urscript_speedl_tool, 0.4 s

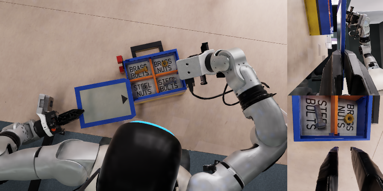R 124 817 238, -47 86 19, -22 -32 92, 17. L -175 837 108, 92 -3 38, -1 -100 -5, 4. Camera 920, 0 98 18, 100 0 0

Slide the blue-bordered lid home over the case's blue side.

speedl(in_tool([-0.002, 0.000, -0.001, 0.00, -0.01, 0.00]), a=5) # right
rq_move(205) # right
speedl(in_tool([0.043, -0.005, -0.007, 0.10, 0.02, -0.06]), a=5) # left
rq_move(255) # left
